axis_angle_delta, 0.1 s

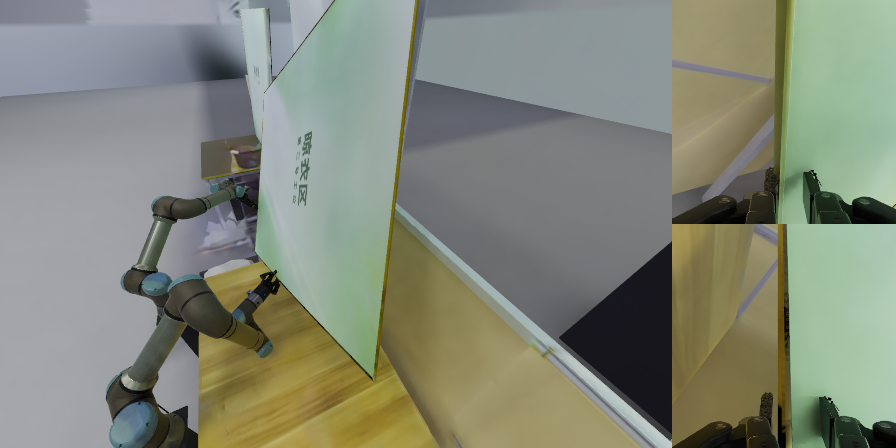R 570 156 167, 76 65 -4, -28 38 88, 34. L 573 819 182, 55 -70 -45, -43 -70 56, 20. Camera 509 -753 1195, 32 71 -62, 91 -41 0

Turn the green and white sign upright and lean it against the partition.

right position: -0.5 0.8 0.0; rotation: 0.01 0.01 1.00 0.9; gripper: 0.0
left position: 0.1 -0.1 -0.1; rotation: -0.91 0.37 -0.17 0.4; gripper: 0.0
